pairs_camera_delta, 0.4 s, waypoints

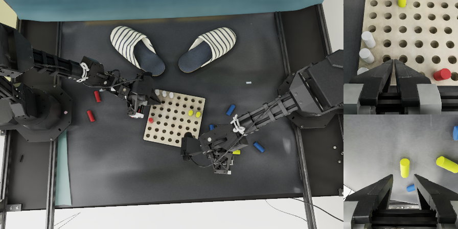R 198 125 830, 48 23 84, 7 -97 23, 28. L -49 -42 871, 73 29 63, -19 96 -22, 0. Camera 875, 0 -22 -98

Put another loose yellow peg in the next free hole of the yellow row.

R: position x=+4 y=+4 z=+23 rotation rx=+0.4 ry=+1.2 rz=-0.6 grip=+1 | L: position x=+0 y=+0 z=+0
